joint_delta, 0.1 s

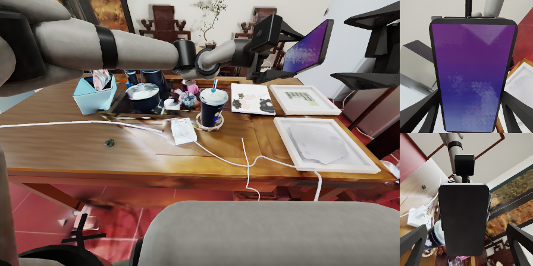R joints -78 93 -83 -102 70 -78 -65, 359 -210 355, 13 99 0, 56 -8 82, 89. L joints -87 37 -81 -98 33 -46 -14, 400 -146 327, -14 -99 -1, -57 9 -82, 70. Torso joints 469. Base. Camera 64 60 432, 69 0 -72, 0 -100 0

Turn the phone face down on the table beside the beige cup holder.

R487493486489428518578500 L500500500500500500500459 B500500500
